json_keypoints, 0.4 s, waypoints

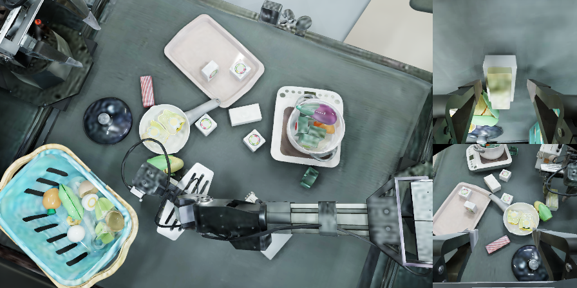R -6 -268 256, -1 72 -70, 100 1 0, 65. L 171 -60 26, -6 -40 -91, 99 -14 0, 58. Camera 153 38 757, -16 -8 -98, -37 93 -1
{"right": {"points": [-5.4, -354.1, 339.6, -48.6, -268.4, 256.1, 36.4, -267.6, 256.2]}, "left": {"points": [177.6, -11.5, 135.4, 209.2, -65.7, 25.9, 132.3, -54.4, 25.7]}}

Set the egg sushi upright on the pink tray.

{"right": {"points": [-5.5, -354.3, 339.6, -48.7, -268.6, 256.1, 36.3, -267.8, 256.1]}, "left": {"points": [171.8, -14.1, 138.9, 203.4, -68.8, 29.6, 126.1, -56.7, 29.2]}}
